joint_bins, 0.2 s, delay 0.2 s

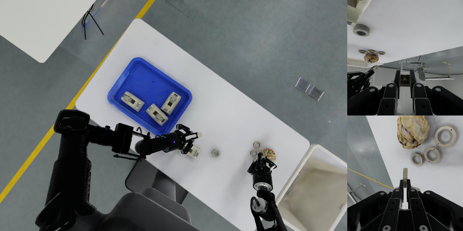R joints 24 -38 20 75 9 -18 8, 405 -284 108, 69 12 -71, -71 27 -65, 8. L joints -34 24 0 -95 125 2 25, 309 33 148, 58 -58 -57, 71 71 -1, 17. Camera 306 148 1003, 3 2 -100, 56 -83 0

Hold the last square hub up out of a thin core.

120 126 137 126 114 128 122 0 128 128 128 128 128 128 128 33
